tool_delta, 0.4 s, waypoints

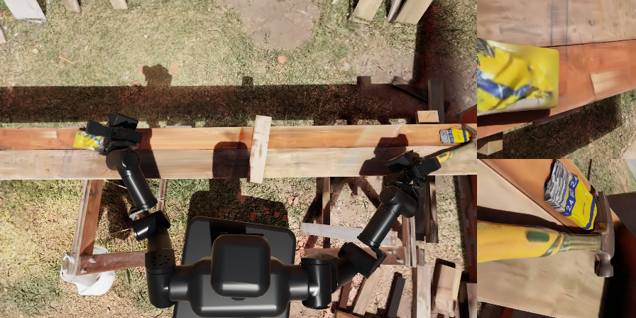R 766 1442 266, 77 55 34, 40 0 -92, 41. L -542 1400 363, -70 70 11, 16 0 99, 105. Camera 1471, 0 98 20, 100 0 0

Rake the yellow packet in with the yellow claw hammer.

R456467442501499499459 L500500500500500500499
